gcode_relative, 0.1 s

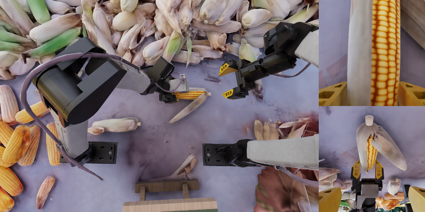R 256 -234 174, -4 50 -87, -100 -7 0, 72. L 265 -74 32, 1 -63 -78, -100 -3 1, 47. Camera 54 -5 660, 23 2 -97, 2 -100 -1

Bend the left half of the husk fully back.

T1 G91 G1 X-2.4 Y5.6 Z12.6 A1.0 B0.8 C1.3 S37.4
T2 G91 G1 X0.1 Y1.0 Z11.8 A0.0 B0.1 C0.1 S3.0
